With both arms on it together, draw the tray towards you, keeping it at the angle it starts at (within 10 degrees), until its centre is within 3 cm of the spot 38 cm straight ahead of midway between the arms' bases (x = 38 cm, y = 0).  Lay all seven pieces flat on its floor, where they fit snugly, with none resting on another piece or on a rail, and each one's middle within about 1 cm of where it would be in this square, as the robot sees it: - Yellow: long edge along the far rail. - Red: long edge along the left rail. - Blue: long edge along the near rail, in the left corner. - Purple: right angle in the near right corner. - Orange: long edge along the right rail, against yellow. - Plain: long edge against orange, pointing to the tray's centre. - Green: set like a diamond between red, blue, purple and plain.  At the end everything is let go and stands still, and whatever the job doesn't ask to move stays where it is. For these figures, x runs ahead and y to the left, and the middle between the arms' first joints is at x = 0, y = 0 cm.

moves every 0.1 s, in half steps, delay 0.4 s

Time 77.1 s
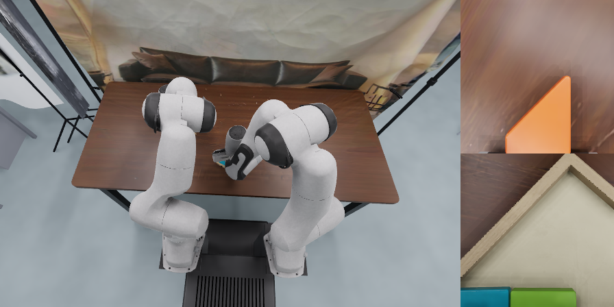C561 R513771393497599510597500524054e548630336 L436780446500600501453499588034e468649366

R624482587489480499500 L599422423496480503500
R629488603489480499500 L623426402496478503500
R631494616488480501500 L639428390496476503500
R628502621488478501500 L656436378496476503500
R628508626487478502500 L666442372498474504500
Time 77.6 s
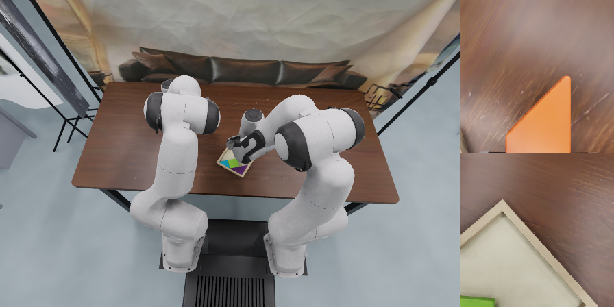C561 R536760407499600509594498534054e561625333 L448770444501600501446499584034e473642358

R621510622489478503500 L672454369501472503500
R617510618488480505500 L676462366501472503500
R602510607488482505500 L673472367501472503500
R590506596490482506500 L667478371501472503500
R570504582491484504500 L654484382503474504500
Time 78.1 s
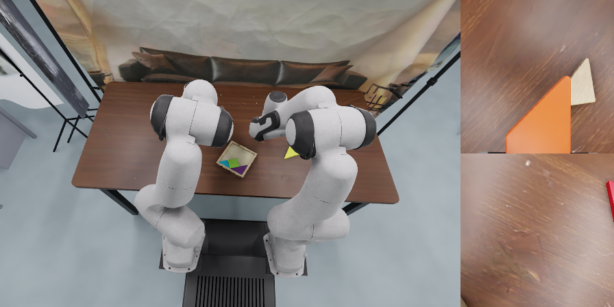C561 R562759427502600506589496545054e569629340 L480762427501600499433501575034e482632343

R554502569493484505500 L643486390504474502500
R537500551493488505500 L622488404504476502500
R523498537495490506500 L608490414504478502500
R513498523495492506500 L582490430504482502500
R506496514495494506500 L565490441504484502500
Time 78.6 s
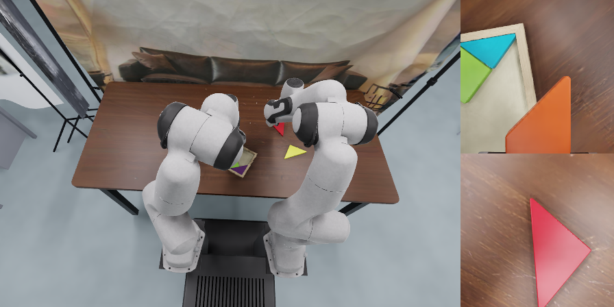C561 R578760441503600503585496552054e575635348 L511760409500600499423501563034e487628330

R502494510495494506500 L540488458504488502500
R501494507495494506500 L525488470504492502500
R501492507496494507500 L509488482504494502500
R501494507496496507500 L502488488
R499494506496496507500 L498488490
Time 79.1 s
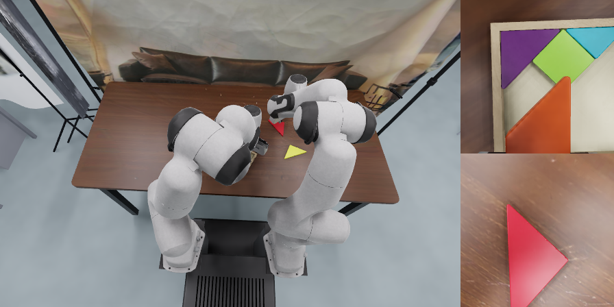C561 R581761445503600502584497554054e577638351 L530760397500600499415501553034e492628324

R497496505499498506500 L497488489
R495498504 L497488489
R495500502 L497488489
R496502500 L497490489
L495492488
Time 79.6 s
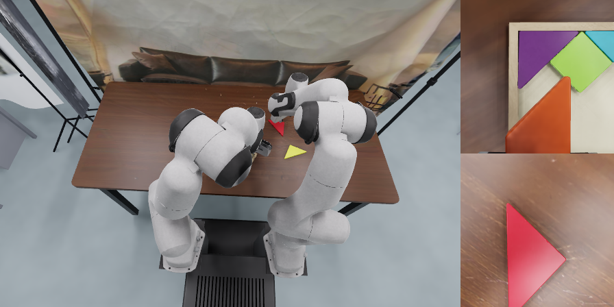C561 R582760445501600500583499556054e577638351 L531760396500600499414501552034e492627323

L495496488
L494500490
L496500495
hold
hold
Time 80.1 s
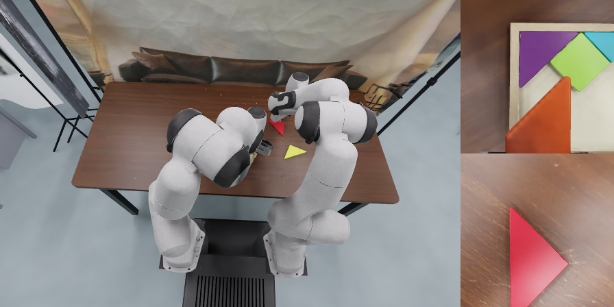C561 R581760446500600500583500556054e578639352 L531758395500600500414499551034e491627323

L500502504
L500502504
L500502504
L500502504
L500502504
L500502504
L501502503
L503502504
L503502504
L503502504
L503502504
L503502504
R500502500500500500524 L503506504
R499506502500500500524 L502510501503502499500
R495518506498500499513 L502522501506502497500
R492530511 L500534500509502496500
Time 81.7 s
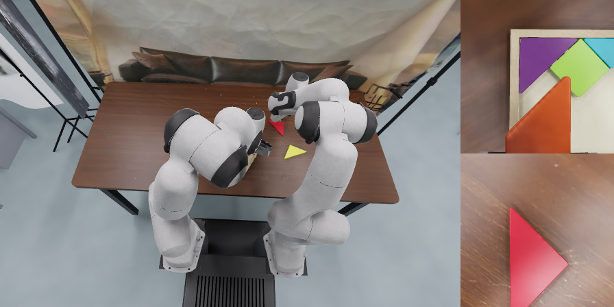C561 R581760446500600500583500556059e578639352 L531758395500600500414500551034e490626323

R489546517 L498550495510502494500
R486558522 L496562491509500491500
R485566524 L493568492507500490500
R485568524 L488568496506500492500
R490562519 L489562499503500495500
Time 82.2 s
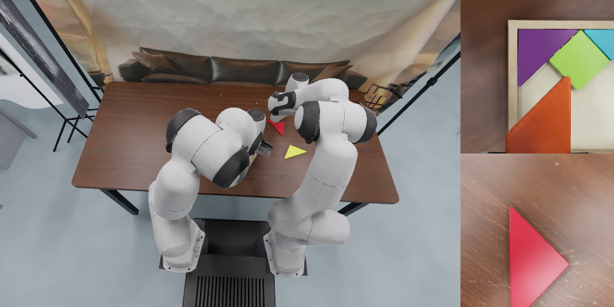C561 R581762446500600500583500556078e578640353 L532760395501600505415498552034e492627324

R493556517 L489554499
R497544514 L493544501
R498536512 L498536504
R499528511 L502528505
R497524510 L501524507
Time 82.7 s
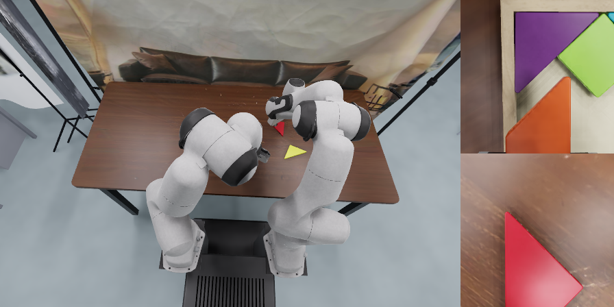C561 R579773448498600499582502557078e578646358 L531771394504599510415498552034e498632327

R497522510 L501522507
R497520510 L499520506
R497520510 L500520504
R497518510501502494500 L500518504
R498516508501502494500 L500516504
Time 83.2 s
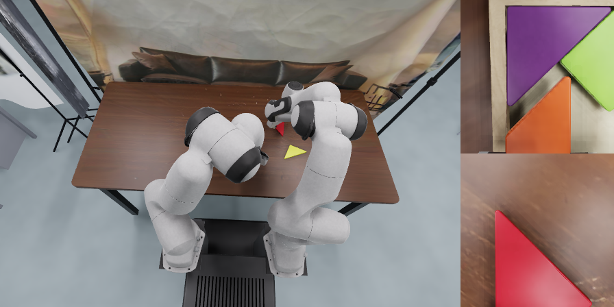C561 R579777448498600499583502556078e579649361 L531775394504599510415498552034e500635330

R498512508 L500512504
R498510508 L500510504
R498508508 L500508504
R498508508 L500506504
R498508508 L500506504
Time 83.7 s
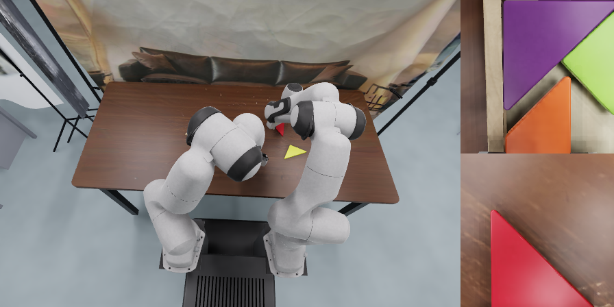C561 R579779448498600500583502556078e579650361 L531777394504599510415498552034e501636332

R499506506 L500504504
R501504503
hold
hold
hold
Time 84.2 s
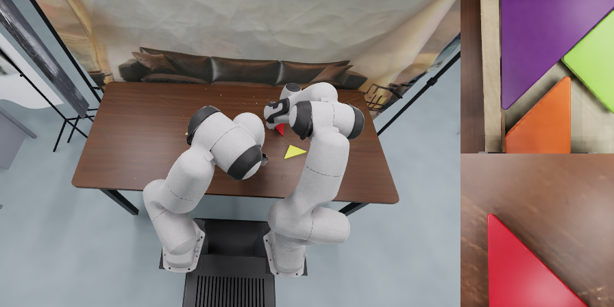C561 R578780449500600500583500555078e578651362 L531778394505599509414500552034e501637333

hold
hold
hold
R499498497 L500500496
R499500497 L499502493
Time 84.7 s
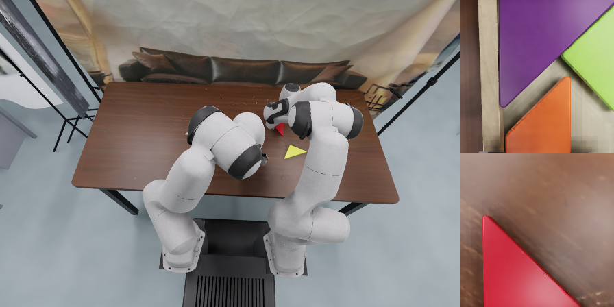C561 R579780449501600500583500556078e578652362 L531778395506599509414500552034e501637333

R499502497 L500502491
L498504490
R499504497 L497502489
R499504497 L495502488
R499506497 L495502488
R499508497 L494500490
R499508497 L492500489
R499510497 L492500489
R501508498 L493500487
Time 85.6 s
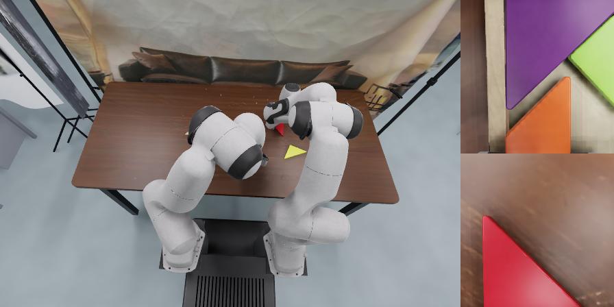C561 R579781449501600500583500556078e578652363 L532779394506599509414500552034e501637333

R500506500 L495500488
R500506500 L496498491
R500506500 L497498492
R500504500 L497498492499500502500
L496498491
L496498491496500503500
L496498491
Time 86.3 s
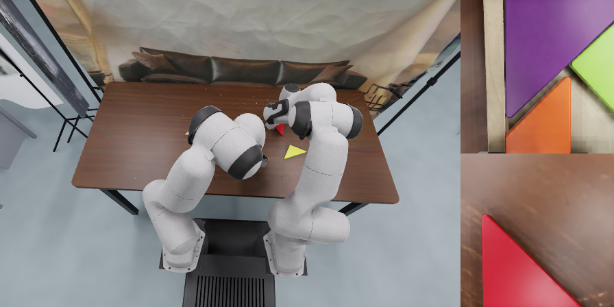C561 R578781449501600500583500556078e578652363 L531779393506599509414500552034e502637333

L496498491
L497498494
L497498494495498502500
L497498496495498502500
L497500496
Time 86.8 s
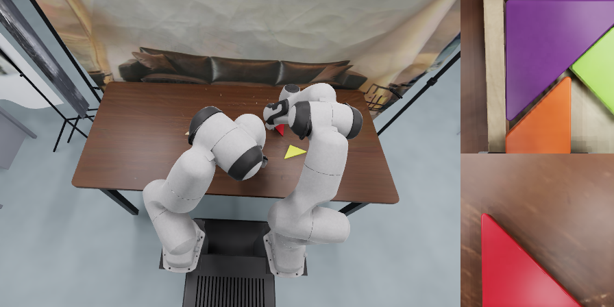C561 R578782449501600500583500556078e578652363 L531779392505599509415499552034e502637332

hold
L502498501499500502500
hold
hold
L503500504
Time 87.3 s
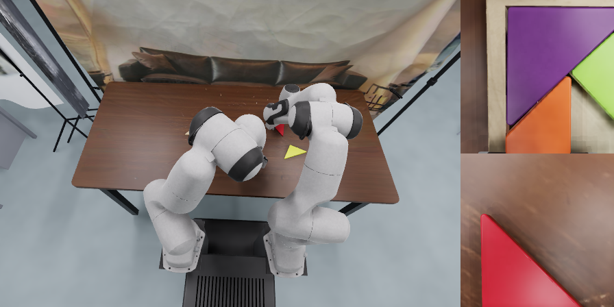C561 R578781449501600500583500556078e578652363 L530779392504600507414500552034e502637332

L503500504
L503500504
L503500504
L503500504
L503500504
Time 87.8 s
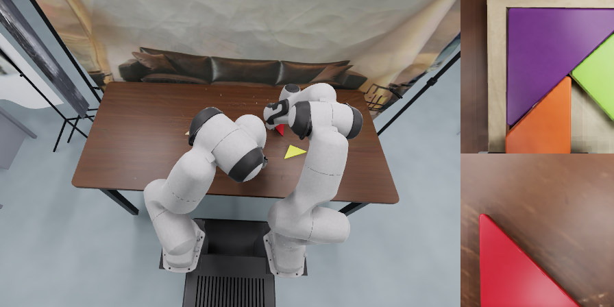C561 R579781449501600500583500556078e578652363 L530779391503600506414500552034e502637331

L503500504
L503500504
L503500504
L503500504
L503500504
L503500504
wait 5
R500502500500500500495 L499502502497500501514
R501502498500500500495 L499502502497500501509
R500500500500500500495 L499502502497500501505
R500500500500500500495 L497502501
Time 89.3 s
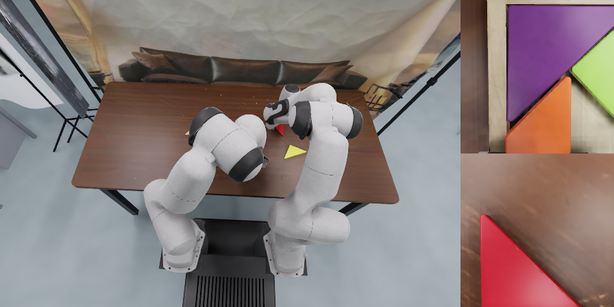C561 R578781449500600500583500556078e578652363 L531779392503600507415499552034e502637331

R500500500500500500495
R500500500500500500495
R500500500500500500495
R500500500500500500495
R500500500500500500508
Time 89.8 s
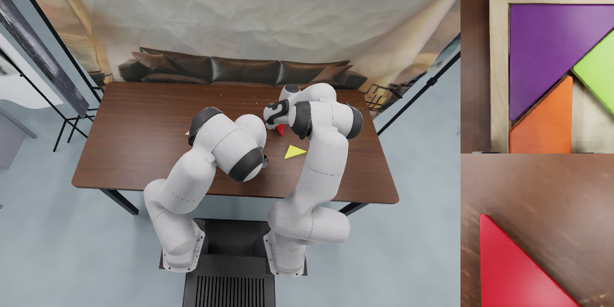C561 R579782449500600500583500556066e578652363 L531779392503600506415500552041e502637332

hold
hold
hold
L500496500
R500498500 L500492500
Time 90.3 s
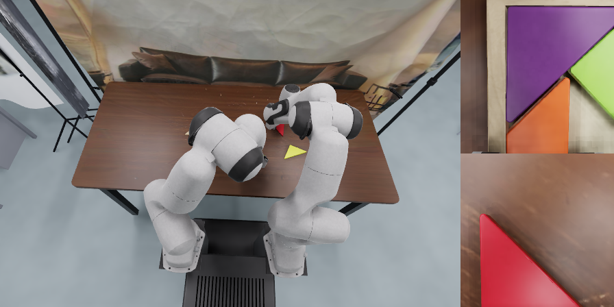C561 R579782449500600500583500556065e578652363 L531779392503600505414500552041e502637332

R500494500 L499472502
R500488500 L499454502500502500500
R500476500 L488426505501508498500
R500466500 L479404505501514498500
R497450494500502500500 L454398514499524497500
R491438486500506500500 L430402518496530498500
R476426472499516502500 L401426530495540497500
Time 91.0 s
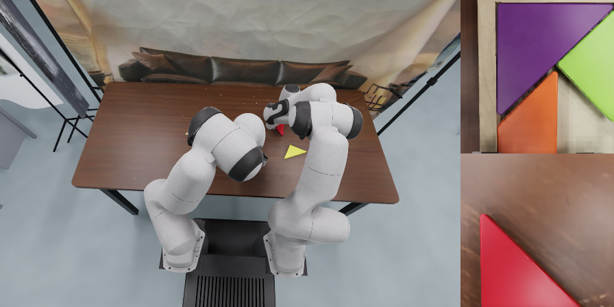C561 R578781449500600500583500556065e578652363 L530776394502600506415498553041e500635331

R461420455499524502500 L380448539495548497500
R438416429498536504500 L360470556495556497500
R420416411498542504500 L348482567496560498500
R396418392500550504500 L343488576496562500500
R381420379502556505500 L346490584496562500500
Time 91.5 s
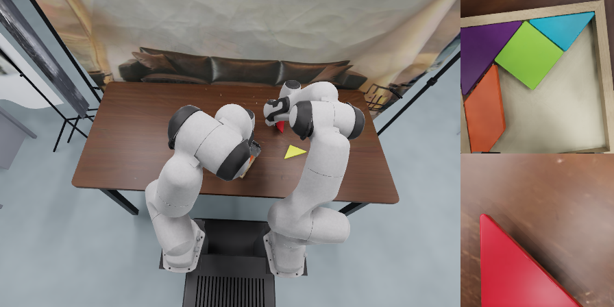C561 R577774451500600502586499551065e576648359 L518762403501600505426498568041e489628329

R369428366504562505500 L357492588497562501500
R367436361505566503500 L364496591497562501500
R368448356507568504500 L380504586499560502500
R371456358507568504500 L395510580499556502500
R380468363507566504500 L419514568499550502500
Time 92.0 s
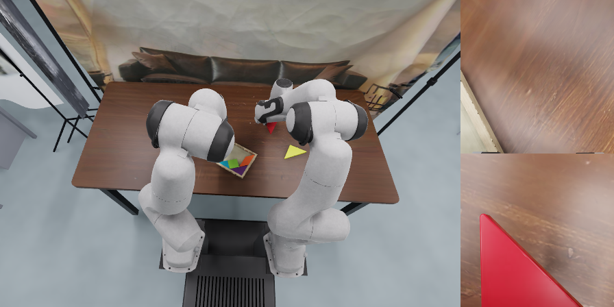C561 R558763438499600502597500523065e569636349 L485759419501600501455499589041e479627336

R388474369507566504500 L438514558499544502500
R405480385508560502500 L464512542499534502500
R419484397508556502500 L482510529499528502500
R438486416509548500500 L498508517500518500500
R453486430506542501500 L509506509501514498500
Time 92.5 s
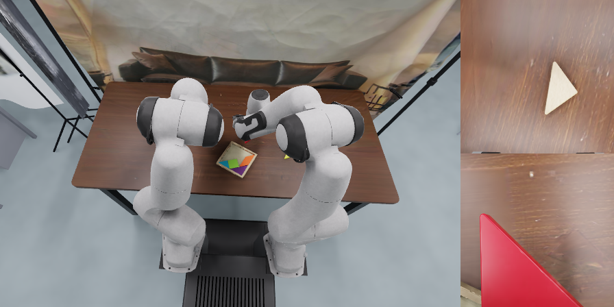C561 R531757416500600505598501481065e559627336 L462759432500600501485499599041e473630344

R475486449506532501500 L511504506499510497500
R488486462504522500500 L512502504499508497500
R504486475504514500500 L509502505499506497500
R510488481504508500500 L509502505501506498500
R514488482 L507504504
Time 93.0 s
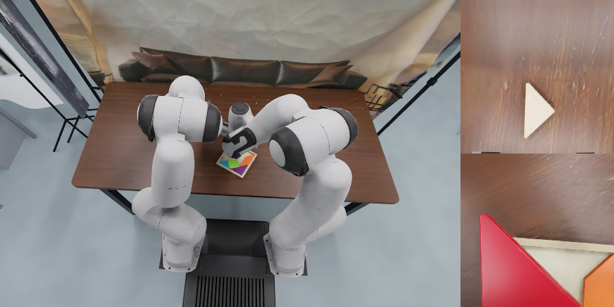C561 R515757403502600507588501452065e554624329 L459760436499600500493500600041e472632348

R512488481 L505504503
R510488481 L502502501
R510488481
R507488481
R505490487
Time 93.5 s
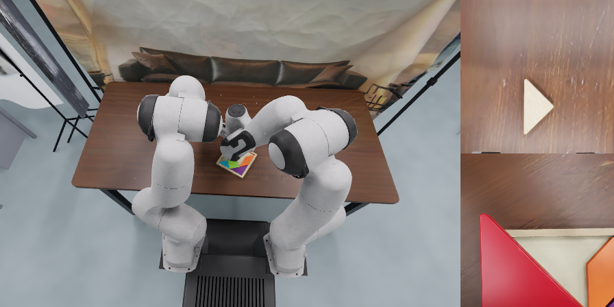C561 R515757402503600507585501448065e553624327 L460760436499600500496500600041e472633348

R504494493
hold
hold
R500504504
R498504504
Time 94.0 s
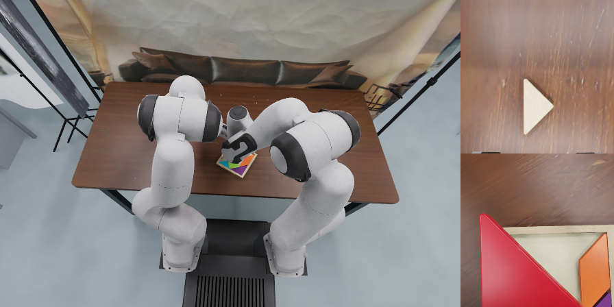C561 R516755399503600509585502447065e554623325 L460760436499600500497500600041e472633348

R498504504
R498504504
R498504504
R498504504
R498504504
R498504504
R498504504
R497504505
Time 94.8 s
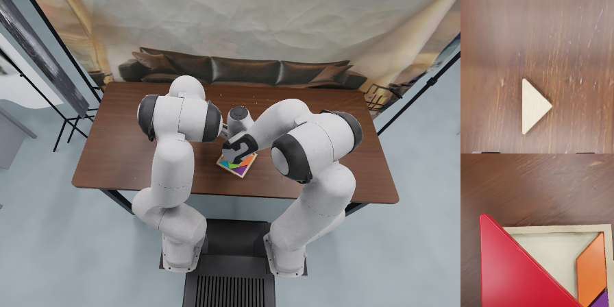C561 R516754399503600509585503447065e554622324 L460760436499600500496500600041e472633348

R497504505
R497504505
R497502505
R498502504
hold
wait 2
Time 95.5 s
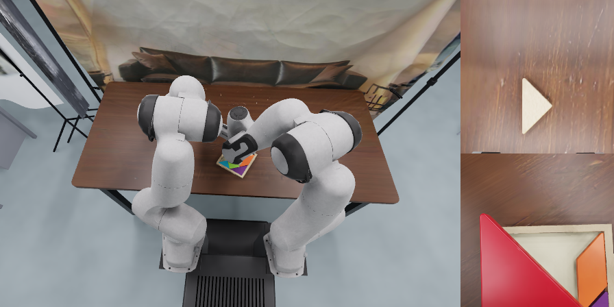C561 R516755399503600509585502447065e554622324 L460760436500600500496500600041e472633348

hold
R497502501 L499504497500500500513
R496508503 L496508498500500500513
R493522505 L491520500500500500507
R489536508 L487532500
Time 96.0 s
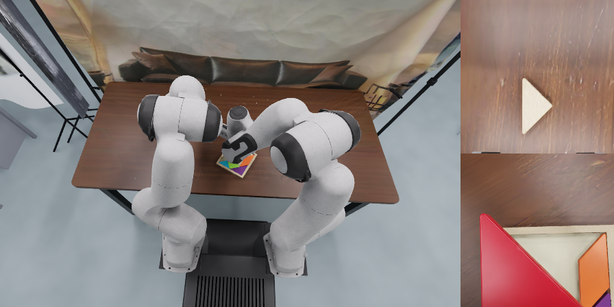C561 R516755399503600509585502447065e553623325 L460760436500600500496500600041e472633348

R485552510 L481546501
R483564511 L477556501
R485572512 L478562504
R485574510 L481564506
R491568509 L489558508
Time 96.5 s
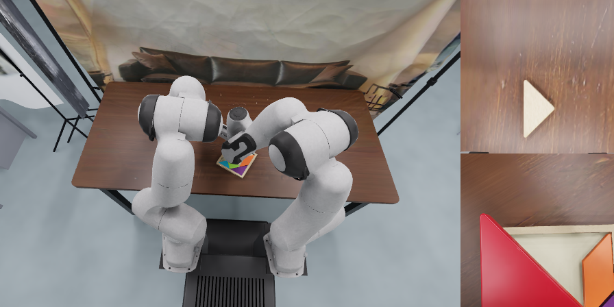C561 R515758400502600509585503447065e552625328 L459763435500600501496499600054e472634350

R494560508 L494552512
R497546505 L499542515
R497536505 L500536518
R498524504 L500528518
R498518504 L500524518
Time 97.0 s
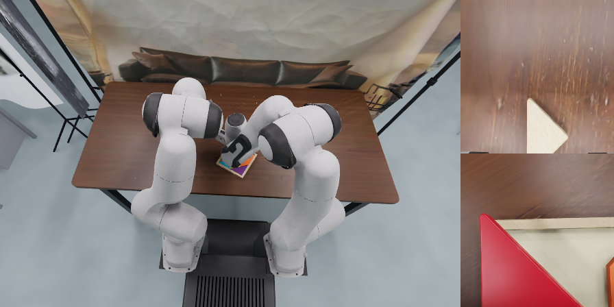C561 R513772401501600508585503447065e547631338 L456774433499600500496500600054e473639356

R498512504 L500520518
R498510504 L500518518
R498510504 L500516518
R498510504 L500516518
R499506502 L500512518
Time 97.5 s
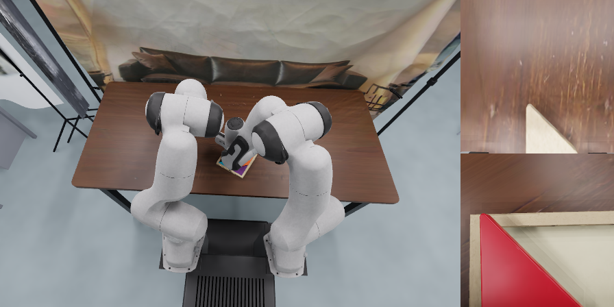C561 R513777401502600508585503447065e545634342 L456778434499600500496500600054e473642358

R499504502 L501510516
R501500503 L501506516
L501506516
R500498504 L501506516
L501506516
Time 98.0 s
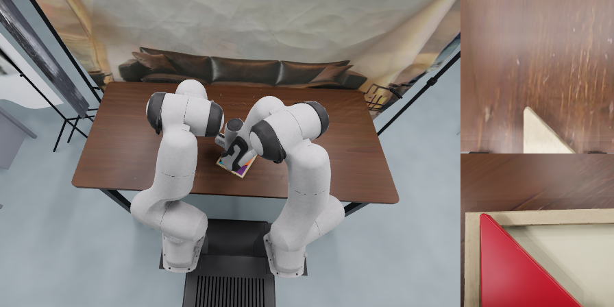C561 R513779401502600508585503447065e544636343 L455780434499600500496500600054e473643359

L500506513
L500504509
L500502504
hold
hold
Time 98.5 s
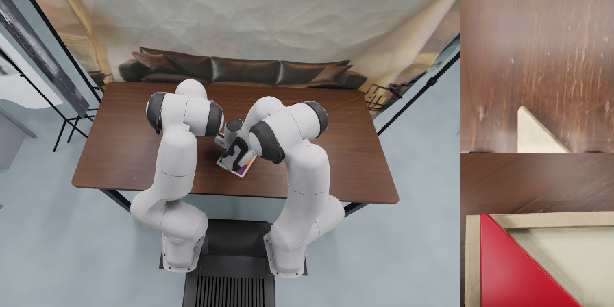C561 R512778402503600509585502447065e543636343 L455780435499600501496499600054e473644360

L502498496
L502498496
L502498496
L501498498
hold
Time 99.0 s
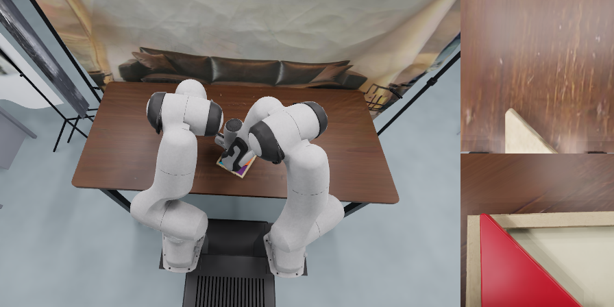C561 R513778402503600509585502447065e543636343 L455781436499600501496499600054e473644361

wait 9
R499500497
R496502495 L501498498
R494502495 L501500498
R492504494
R490502493 L501502498
R489502492
R485500490 L501504498
R485500490 L501504498
R485500490 L501504498
R489500492 L501504498
R490500493 L501504498
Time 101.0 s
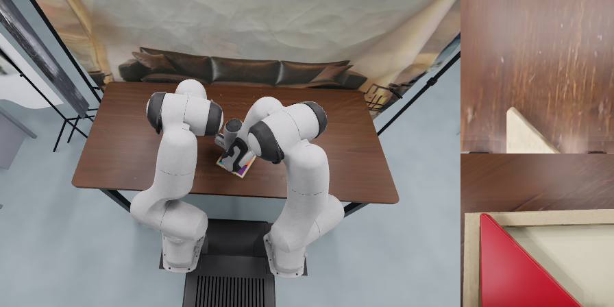C561 R512779401503600509585502447065e543636343 L456781436500600500496500600054e473644361

R490500493 L501504498
R490500493 L501504498
R492500494 L501504498
R494500495499500502500 L501504498
R497500496 L499504497
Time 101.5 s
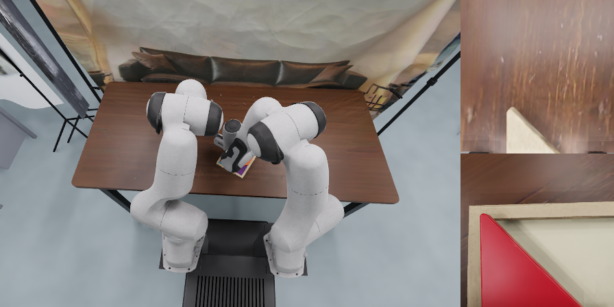C561 R511779401503600509585502447065e542636343 L456781436500600500496500600054e473644361

L498504499
R501500498497500501500 L498504499
R499500497 L498504499
R499500497495500502500 L498504499
hold
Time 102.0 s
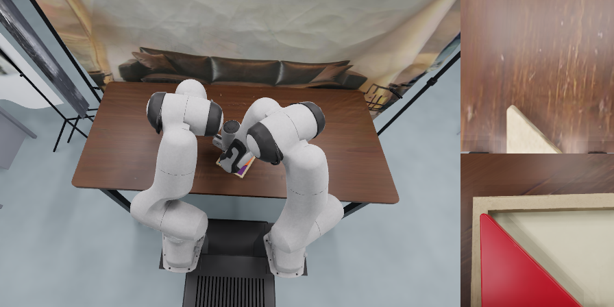C561 R510779400503600509585502447065e542636343 L456781436500600500496500600054e473644361

R503500499
R504500500
hold
R500500500496498500500
hold
hold
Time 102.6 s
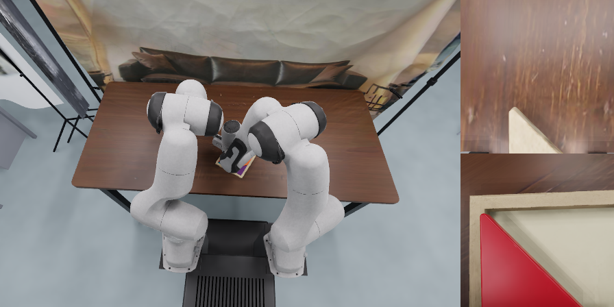C561 R510779400502600507585503447065e543636343 L456781435500600500496500600054e473645361

R500500504
hold
hold
hold
hold
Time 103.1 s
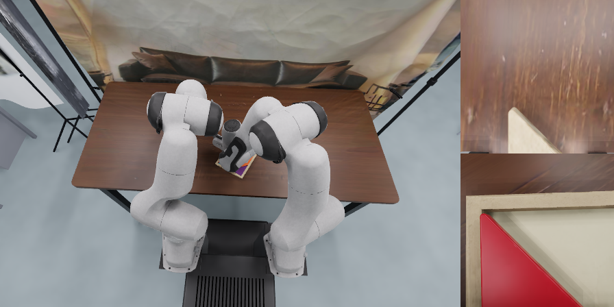C561 R510779399502600505585502447065e543636344 L456781436500600500496500600054e473645361

hold
R500500500498500499514 L500500500500500500495
R500500500498500499513 L500500500500500500495
R500500500500500500510 L500500500500500500495
L500500500500500500495
L500500500500500500495
L500500500500500500495
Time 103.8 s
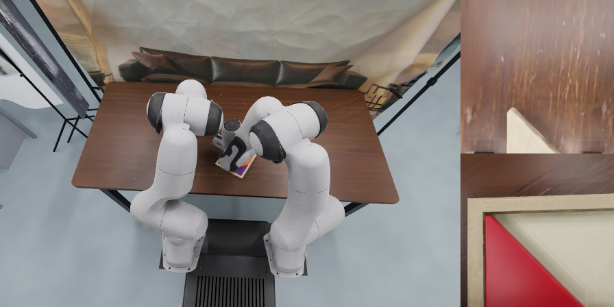C561 R510779400502600505585501447078e543636344 L456781436500600500496500600046e473645361

L500500500500500500495
L500500500500500500495
L500500500500500500495
L500500500500500500495
L500500500500500500495
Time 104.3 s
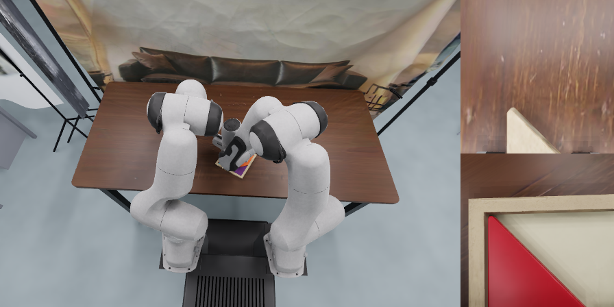C561 R510779400502600505585501447078e543636344 L456781436500600500496500600032e473645361

L500500500500500500508
hold
hold
hold
R500496500
